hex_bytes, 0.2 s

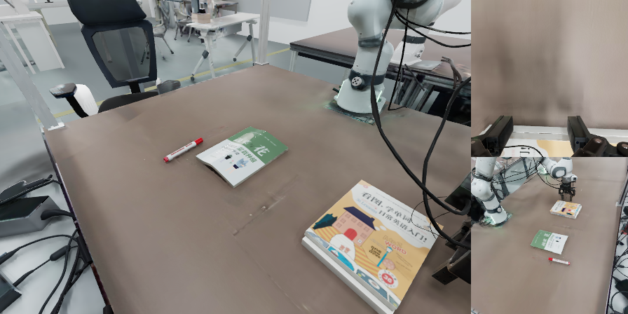R 380 396 182, 0 100 1, -74 0 -67, 64. Camera 431, 0 64 77, 100 0 0

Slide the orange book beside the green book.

7FD80083680080080001B
